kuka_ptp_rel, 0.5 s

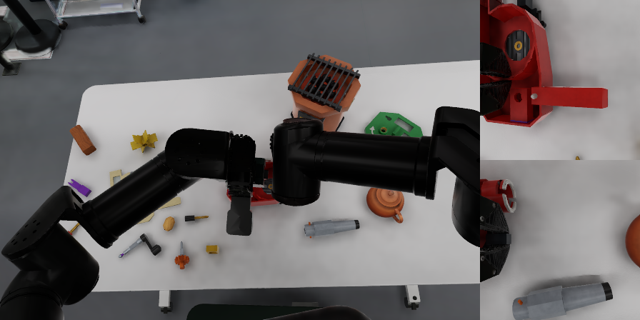R joints -83 -14 105 -83 139 -70 -38, 452 -64 21, -1 -6 -100, -100 8 1, 14. L joints -55 25 -67 -84 -57 -41 -76, 480 51 34, 26 -2 -96, 7 100 0, 3. Camera 155 -3 854, 42 9 -90, 3 -100 -9

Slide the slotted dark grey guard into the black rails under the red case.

R: PTP_REL {A1 -0.17, A2 -2.05, A3 0.39, A4 -1.70, A5 0.05, A6 0.24, A7 0.37}
R: GRIP(29.1)
L: PTP_REL {A1 0.05, A2 0.18, A3 -0.03, A4 -0.11, A5 -0.14, A6 0.11, A7 -0.08}
L: GRIP(18.1)
